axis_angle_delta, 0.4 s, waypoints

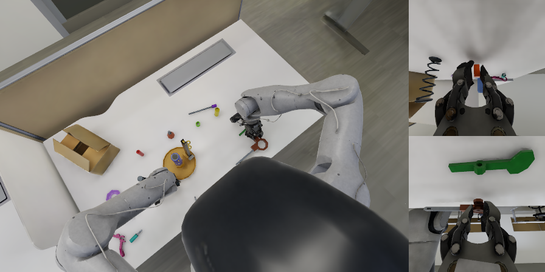R 267 -366 50, -42 -4 -91, 3 -100 3, 22. L 341 217 30, 7 44 -89, -99 15 -1, 12. Camera 189 17 1007, 24 -18 -95, -61 -79 0

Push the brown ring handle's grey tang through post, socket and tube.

right position: 4.8 0.7 4.5; rotation: 0.06 -1.00 0.07 7.5; gripper: 0.4
left position: 0.7 -0.8 1.6; rotation: -0.99 0.00 0.15 11.2; gripper: 0.0
